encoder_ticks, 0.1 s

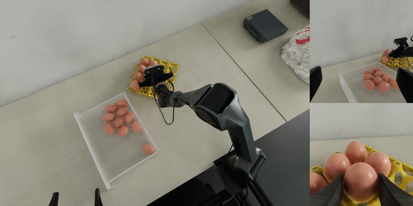R joints 21 129 -65 41 -42 -21, 534 -200 64, 91 -13 -40, -14 -99 1, 42. L joints 9 0 0 99 -32 -94, 167 205 247, 92 -39 -1, -39 -91 -11, 99. Camera 117 -13 755, 35 -17 -92, -46 -89 -1
2288,3513,1309,2517,1568,1808,42,2154,2044,2046,3178,1679,974,99

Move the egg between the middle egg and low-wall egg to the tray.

2284,3518,1309,2500,1560,1828,36,2154,2044,2046,3178,1679,974,99
